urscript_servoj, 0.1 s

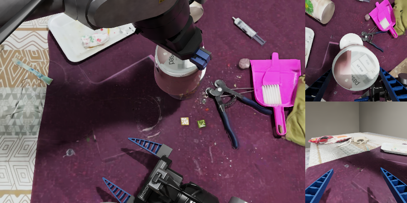R joints -10 -44 64 -103 159 20 88, 238 66 78, 42 90 -10, 91 -42 0, 101. L joints -113 39 -90 -76 -64 -65 -118, 435 -32 253, 11 -24 -97, -51 -85 15, 96. Camera 149 -18 849, 30 4 -95, 12 -99 0
servoj([-0.1691, -0.7670, 1.1227, -1.7914, 2.7741, 0.3421, 1.5272]) # right
rq_move(0) # right
servoj([-1.9787, 0.6827, -1.5794, -1.3294, -1.1224, -1.1396, -2.0678]) # left
rq_move(14) # left

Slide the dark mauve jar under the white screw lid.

servoj([-1.9537, 0.5658, -1.5683, -1.1110, -1.1000, -1.1846, -1.9683]) # left
rq_move(41) # left
